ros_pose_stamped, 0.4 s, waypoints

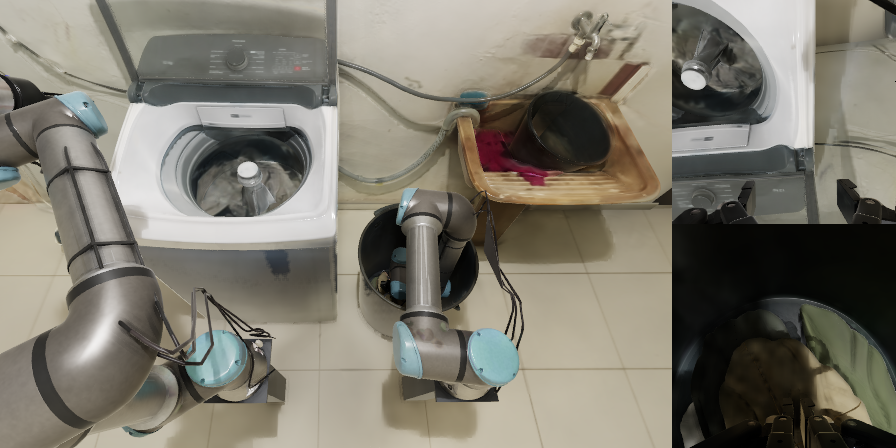R 381 -227 127, -20 -2 -98, 26 96 -7, 9. L 480 610 1142, 70 -7 -71, 11 99 0, 69. Camera -125 49 1681, 49 -1 -87, 0 -100 1
right_pose: {position: {x: 0.3809, y: -0.2273, z: 0.1272}, orientation: {x: -0.131, y: -0.986, z: 0.021, w: 0.099}}
right_gripper: {position: 0.0090}
left_pose: {position: {x: 0.4796, y: 0.6097, z: 1.1417}, orientation: {x: 0.049, y: 0.924, z: -0.020, w: 0.379}}
left_gripper: {position: 0.0691}

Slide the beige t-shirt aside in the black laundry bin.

right_pose: {position: {x: 0.4012, y: -0.2792, z: 0.1286}, orientation: {x: 0.092, y: -0.986, z: 0.076, w: 0.114}}
right_gripper: {position: 0.0002}
left_pose: {position: {x: 0.4795, y: 0.6097, z: 1.1419}, orientation: {x: 0.049, y: 0.924, z: -0.020, w: 0.379}}
left_gripper: {position: 0.0696}
